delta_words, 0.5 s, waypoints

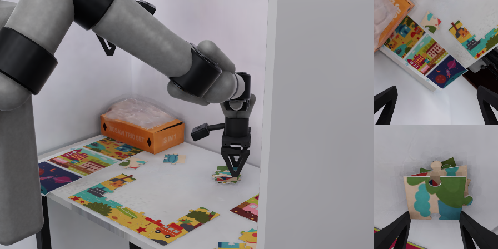R 120 586 1284, 1 100 -1, 14 1 99, 55. L -182 299 1355, 1 100 1, 6 1 -100, 89. Camera 619, 0 35 94, 100 0 0

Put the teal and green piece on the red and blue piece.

R up 2 away 3 tipaway 1 close 5 L left 1 down 2 close 1
